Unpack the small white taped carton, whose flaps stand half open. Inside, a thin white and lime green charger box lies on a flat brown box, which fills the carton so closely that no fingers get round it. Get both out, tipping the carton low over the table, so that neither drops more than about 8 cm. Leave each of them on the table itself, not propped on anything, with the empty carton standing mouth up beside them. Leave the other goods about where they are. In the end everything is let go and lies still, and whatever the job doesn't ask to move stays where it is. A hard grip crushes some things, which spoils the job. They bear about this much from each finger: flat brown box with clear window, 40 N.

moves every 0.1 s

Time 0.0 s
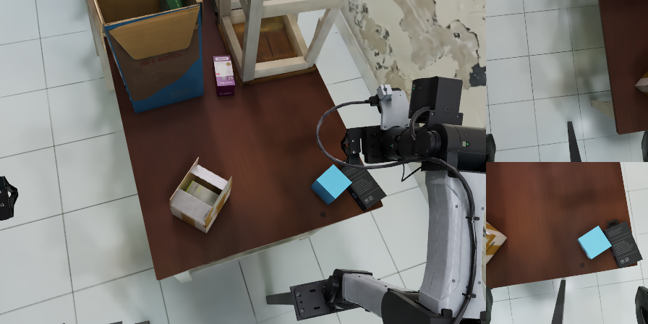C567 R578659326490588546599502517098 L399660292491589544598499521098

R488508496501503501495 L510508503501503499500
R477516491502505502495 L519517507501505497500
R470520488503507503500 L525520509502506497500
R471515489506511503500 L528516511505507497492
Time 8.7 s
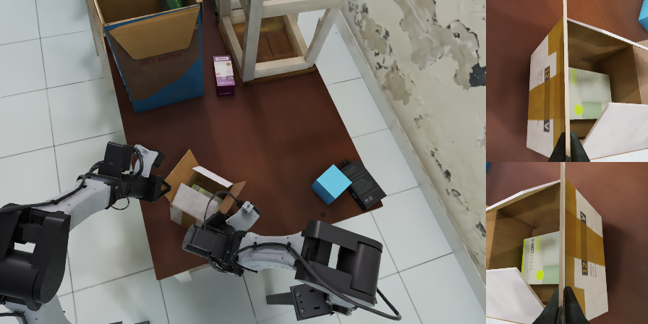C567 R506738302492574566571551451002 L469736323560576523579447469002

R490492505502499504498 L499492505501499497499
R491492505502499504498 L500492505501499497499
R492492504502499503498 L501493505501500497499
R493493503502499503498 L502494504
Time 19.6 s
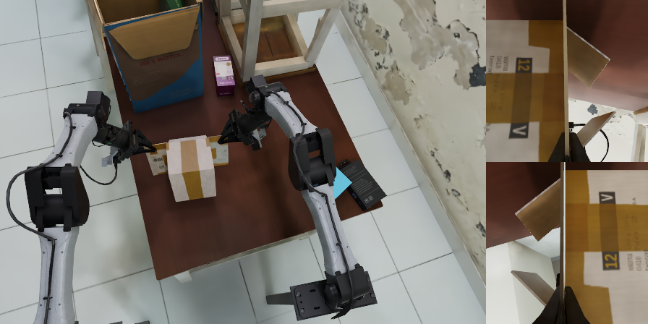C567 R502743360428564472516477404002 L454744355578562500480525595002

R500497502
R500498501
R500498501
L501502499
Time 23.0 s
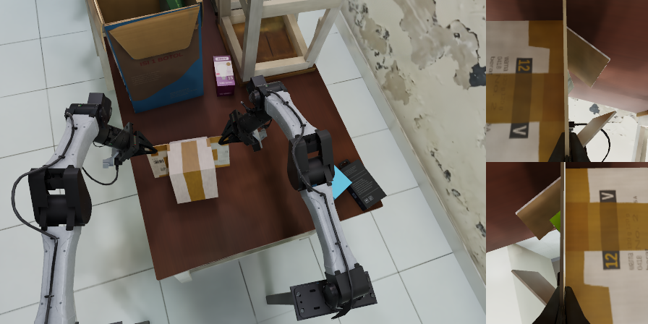C567 R502743360429563470515473405002 L455745354579561497481529594002

R499499501
R499498502
R500498502
R500498502
R499498502
R499498501
R500498502
R501500500500500501498 L501500500500500502499
R503502498499500502498 L502500498499500503499
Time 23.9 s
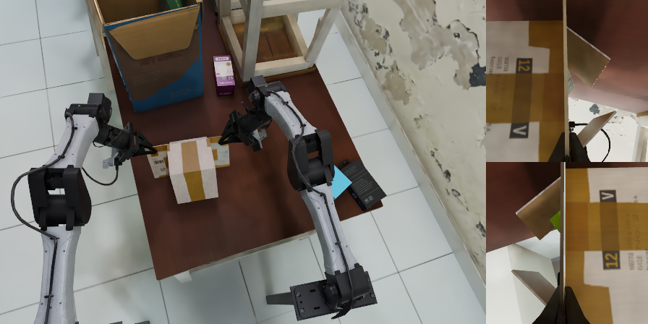C567 R502743360428563470515473405002 L455745354579561497481529594002

R505505495498500503498 L504501496498500504499
R506508493497500504498 L506501494497500505499
R508508492497500505498 L508501493497500506499
R510506493498499505498 L510499494498501505499
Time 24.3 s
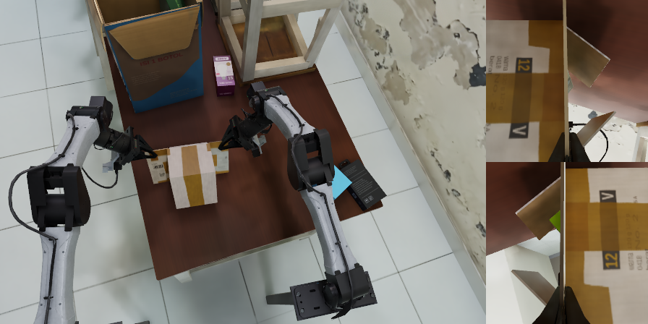C567 R503746357427560467516468407002 L455747351578562495479534592002

R510504493498499504498 L510498493498501504499
R510503493497499503498 L510499493498501503499
R508503492497499502498 L508501493497501502499
R508503490496499501498 L507502494497501502499
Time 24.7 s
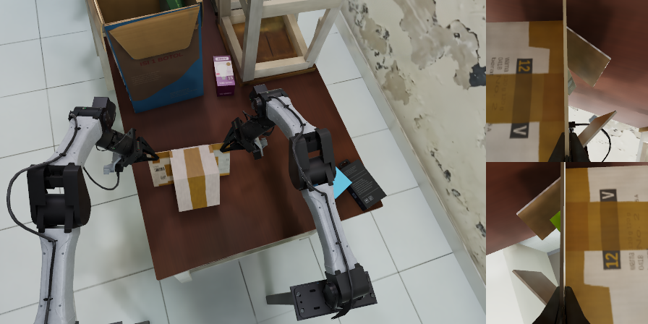C567 R504747355426557466517466407002 L456746349576564493478536591002

R508504488495499501498 L507504492495501501499
R508504487494499500498 L507504490494501501499
R508504486493499500498 L508504488493501500499
R509505485492498499498 L509505486492501499499
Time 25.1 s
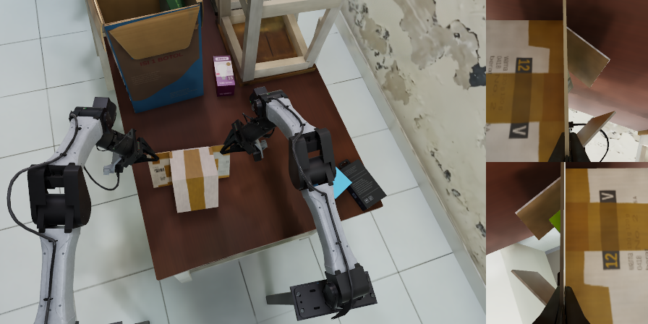C567 R504747354425556464517465408002 L456746348576565492478537590002

R509505484491498499498 L509505484492501499499
R508505486492499499498 L508505485492501499499
R507504489493500499498 L508503487494502499499
R506502493495500500498 L506500492496502500499
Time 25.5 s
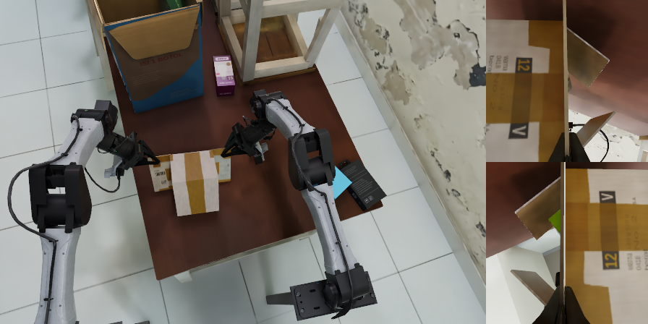C567 R505748352426555461518461410002 L457748346576564490478540589002

R506502493496500500498 L506500492496502500499
R506502493496500500498 L506500492496502500499
R506501493496500500498 L506500492496502500499
R506501494496500500498 L506500493496502500499
R505501496 L505501495
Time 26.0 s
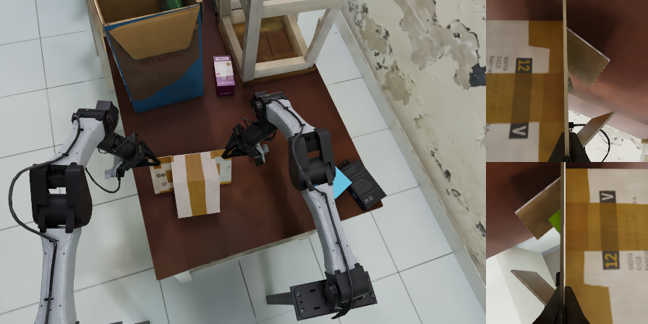C567 R505748351426554460518459411002 L458747345576564488478542588002

R504502498 L504502497
R502503498 L502505499
R500503498 L500506499
R500503498 L499506500
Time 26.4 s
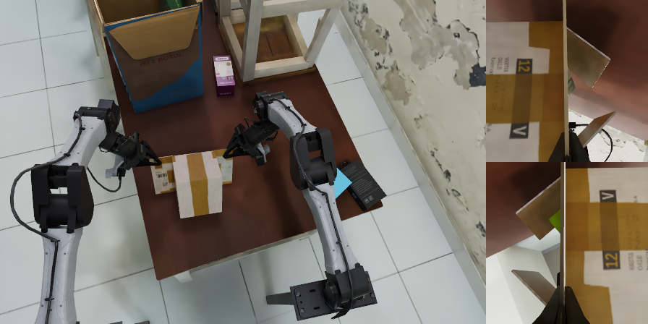C567 R506748351425553460518459411002 L459746344576564487479543588002

R500503498 L499507500
R500504498 L500507500
R500503498 L499506499
R499502499 L499505499
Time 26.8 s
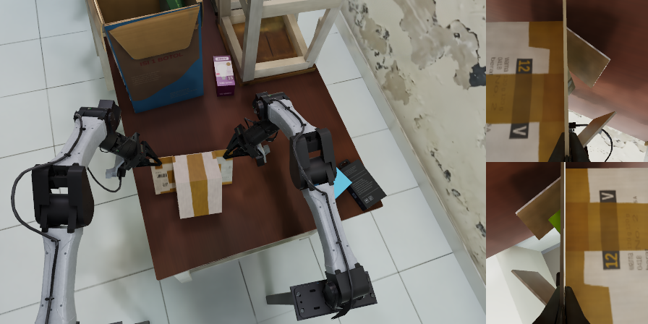C567 R506748351425553460518458411002 L459746344576564486479543588002

R500502499 L499505500
L500504500
L500503500
hold
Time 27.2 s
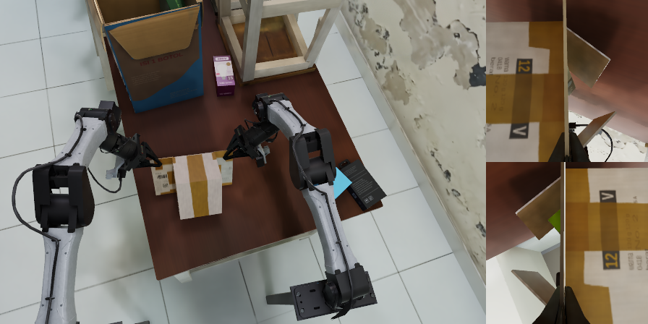C567 R507749350426553459518458411002 L459747344576564486479544587002

hold
hold
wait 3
R500500498499500499498 L500503499499499499499
R500502496497500498498 L500504497497499499499
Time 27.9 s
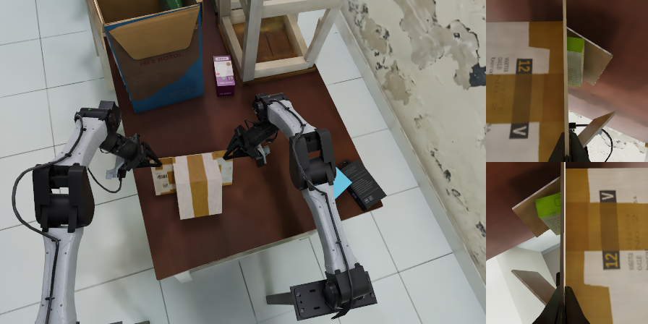C567 R507749350426553459518458411002 L459747344576564486479544587002

R500504495495500498498 L500506495495499498499
R500506493493500498498 L500507493493498498499
R500507493492500498498 L500507492492498499499
R499506492492500499498 L499505492492498500499
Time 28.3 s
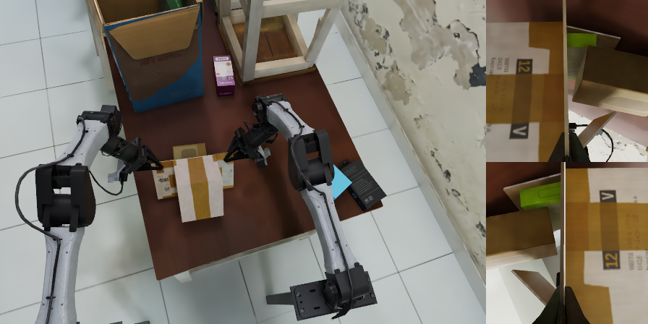C567 R507751349427553457518453413002 L460750342577561484480548585002

R499502493493500500498 L499501495494498500499
R499500494495500500498 L498499497495498500499
R498498496496500500498 L498498498496499501499
R498498496496501500498 L498497499497499501499
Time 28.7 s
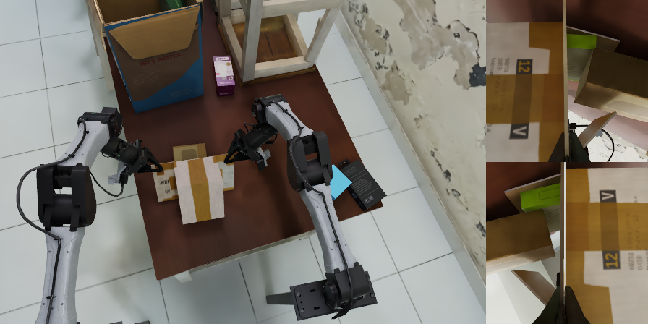C567 R507751348428553455518451415002 L460751341578560482480550584002

R498499497497501501498 L498497499497499501499
R498499497497501501498 L498497499497499501499
R498499497497501501498 L498498499497499501499
R498499498 L498498499
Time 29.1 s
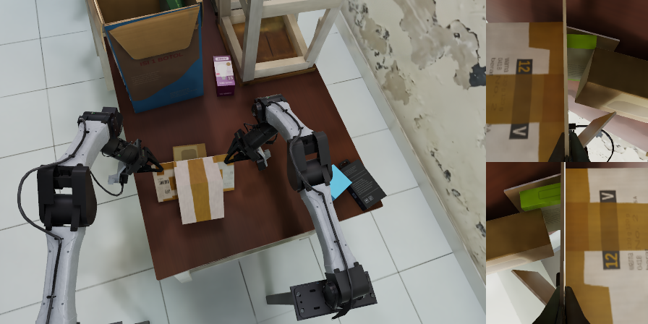C567 R507751348428552455518450415002 L460751341578560482480551583002

R498500498 L498498500
R498500498 L498498500
R498500499 L498499500
R498500499 L498499500
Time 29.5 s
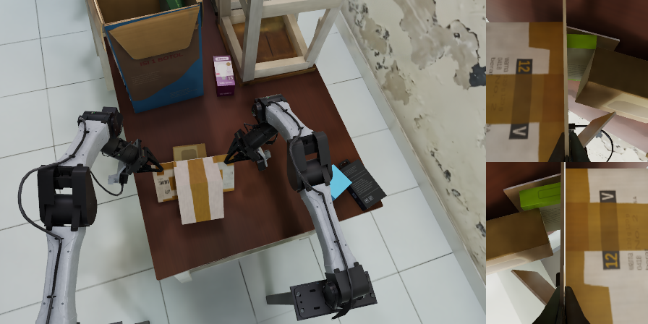C567 R507751348428552454518450415002 L460751341578560481480552583002

R498501499 L498499500
R498501499 L498499500
R498501500 L498499500
R498501500
R498501500
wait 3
R499500497 L499499497
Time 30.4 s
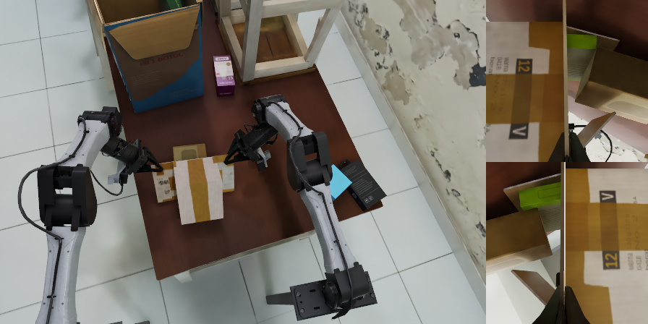C567 R507751348428552454518449416002 L460751341577560481479553582002

R499500493 L500499493
R500500489 L501500489
R501493493504500500498 L502495491504500499499
R501483500509500500498 L502485497509500498499
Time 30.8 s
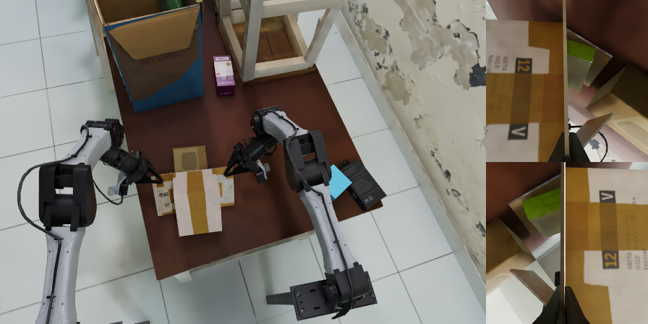C567 R507756339428546448517440422002 L460756333578558476478561576002

R502480505512500500498 L503479501513501498499
R502480504513500500498 L504479499513501498499
R503482502512500499498 L505481497513501498499
R504484498512500499498 L506483493512501497499
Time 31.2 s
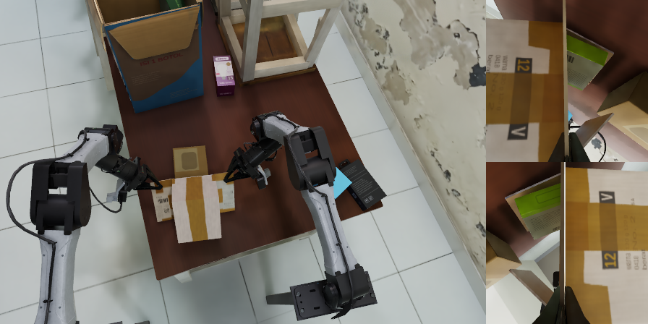C567 R508754333429547448518441421002 L460755328578558476478561576002

R505485496512500499498 L507484491512502497499
R506483495512500499498 L508481489512502497499
R507481496513501499498 L509478488513502497499
R507476499514501500498 L509470490514503497499
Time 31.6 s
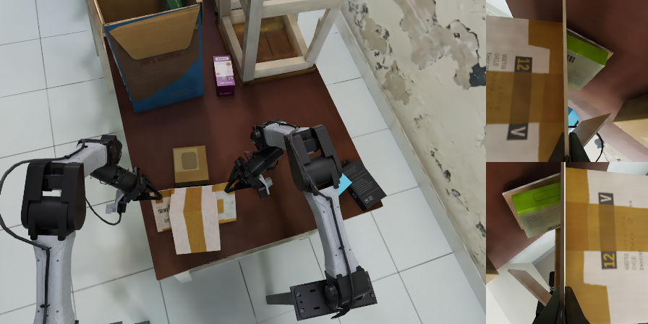C567 R509751324430547447519441422002 L461754320579557477479561576002

R507471502514501500498 L509465492515503497499
R505467508515501500498 L508461497515503498499
R505466510514502500498 L507459499515503498499
R504474514513502499498 L507468504513502498499
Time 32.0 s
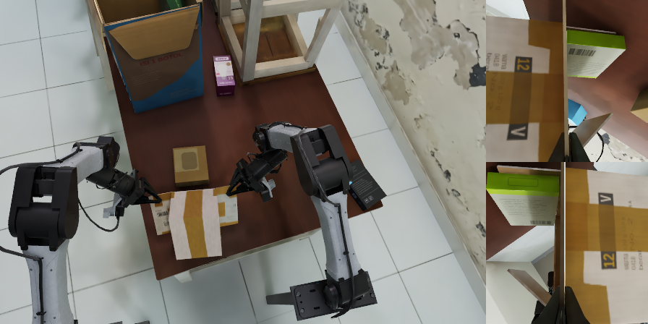C567 R509743320429549449519444419002 L461746316579558479479557579002

R504484516512502499498 L506477506512502498499
R503492516510502499498 L506484506510502498499
R503495515510502500498 L506487505510502498499
R503494516510501500498 L506487505510502498499
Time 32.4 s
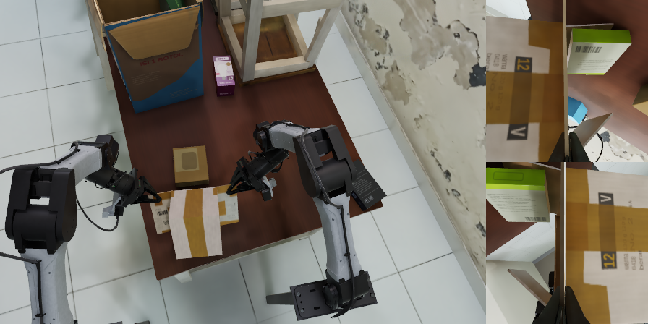C567 R509742320429550450519445419002 L461745316579558479479557580002

R503494516510501500498 L506486505510503498499
R503493516510501500498 L506486506510503498499
R503493516510501500498 L506485506510503498499
R503493516510501500498 L506485506510503498499
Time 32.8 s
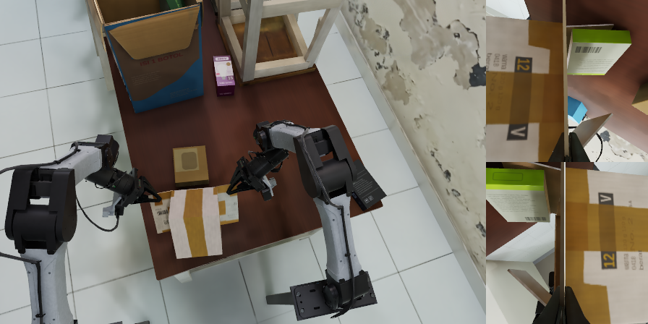C567 R509741321430551451519446418002 L461744317579558481479555581002

R503495514509501500498 L506486505509502498499
R503498511506501500498 L505490502507502498499
R502502507504501500498 L505494500504502498499
R502503505 L504496500503502498499
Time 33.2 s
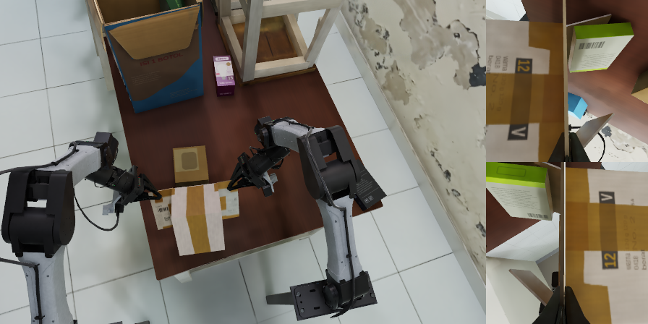C567 R510739323430554453518450415002 L462742318579559483480552583002

R502502505 L504496500503502498499
R502502504 L504496500503502498499
R502502504 L504496500503502498499
R502502504 L504496500503502498499
R502502504 L504496500503502498499
R502501504 L504496500503502498499
R502502504 L504496500503502498499
R502501504 L504496500503502498499
R502502504 L504496500503502498499
R502501504 L504496500503502498499
R502502504 L504496500503502498499
R502503496510498504498 L506496494511504497499
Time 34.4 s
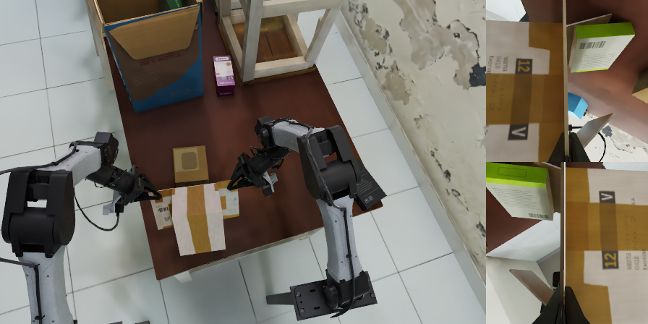C567 R510740323429554454517450415002 L462742317579559482480551583002

R503504489517495507498 L509497487519507497499
R503501481522494508498 L511495480524509497499
R501497481526493509498 L509492483528508497499
R500492478528493509498 L507490482529508498499
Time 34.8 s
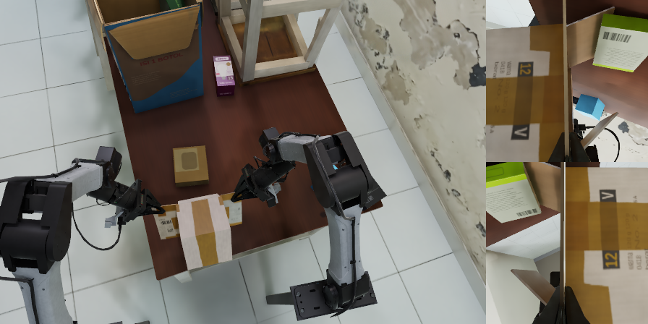C567 R513740314429556458521459411002 L465742307579559483487543590002

R500491474528492508498 L506489479529507499499
R498494486523493507498 L504491491524505500499
R498494487522492506498 L503490492522506501499
R500494484522490506498 L502490491523507501499
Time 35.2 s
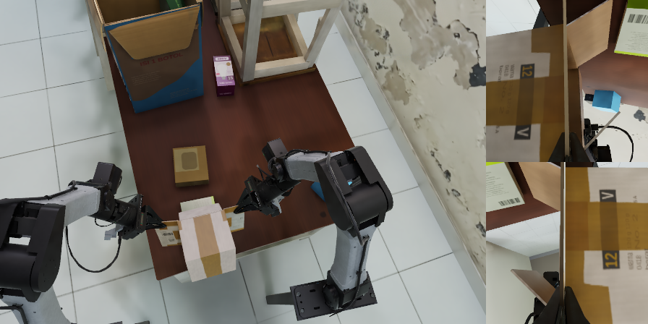C567 R515737304429560464526476407002 L467738296578561488495525597002

R501493478520489505498 L501490487520507502499
R503489475519488504498 L500486486519506503499
R505487476520487503498 L498484491519506504499
R505490480518488502498 L497486495517504505499
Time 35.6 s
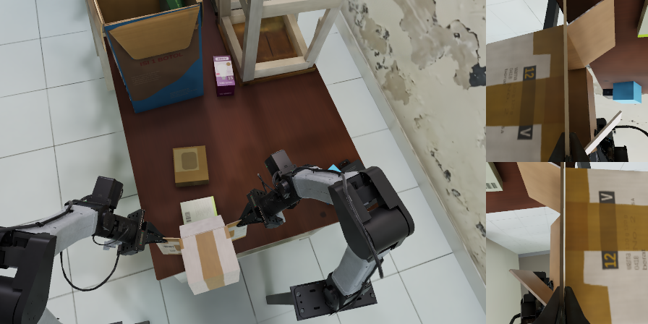C567 R517731293430562466535488407002 L469733285577563489505512599002

R510482483520488501498 L498479501519503507499
R515476485521487500498 L500472504520502508499
R516468492526488502498 L506464508524503507499
R515465500528489503498 L510460513526503506499
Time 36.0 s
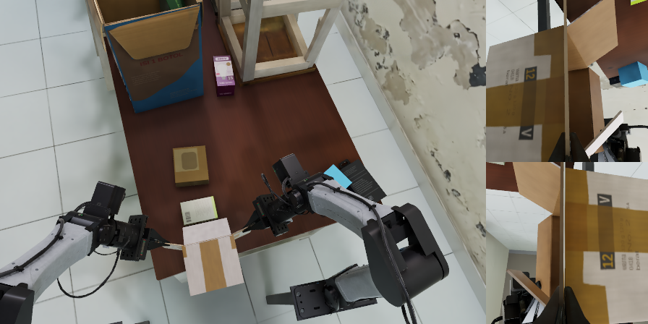C567 R520721288431567473543508410002 L472723283574567495514492599002

R516474507528489503498 L512468520526504507499
R517482513528488503498 L514475525526505507499
R519488522530486502498 L515480537526505508499
R520488530532484501498 L515479551528504508499
